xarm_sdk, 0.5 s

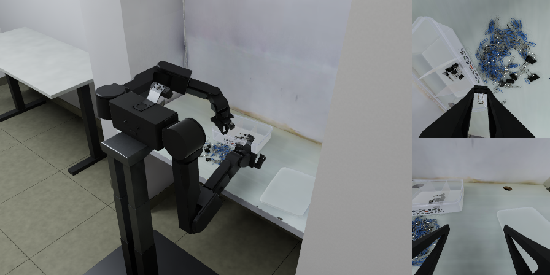R 443 -231 120, 93 0 -36, 0 -100 1, 99. L 508 2 117, 18 -6 -98, -91 36 -19, 24. Camera -818 -1002 1214, 63 53 -56, 65 -76 0
right.set_servo_cartesian([443.5, -231.5, 119.8, 179.0, -68.9, 1.0])
right.set_gripper_position(845)
left.set_servo_cartesian([508.2, 1.6, 117.3, -169.0, 0.5, -111.1])
left.set_gripper_position(202)

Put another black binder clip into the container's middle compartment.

right.set_gripper_position(844)
left.set_servo_cartesian([563.4, -13.4, 125.2, -165.3, -6.0, -91.6])
left.set_gripper_position(0)
